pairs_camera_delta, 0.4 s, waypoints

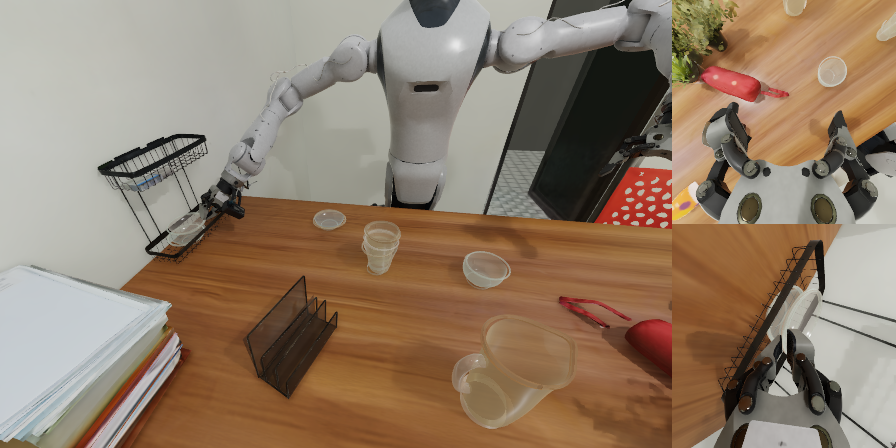R -444 -22 897, -59 81 1, -53 -38 -75, 6. L 588 -73 513, -42 90 13, -68 -41 61, 113. Camera 565, -4 -81 -58

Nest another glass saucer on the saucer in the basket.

R: position x=-10 y=+6 z=+8 rotation rx=+0.5 ry=-0.7 rz=-0.5 grip=-6 | L: position x=+0 y=+0 z=+0 grip=+1
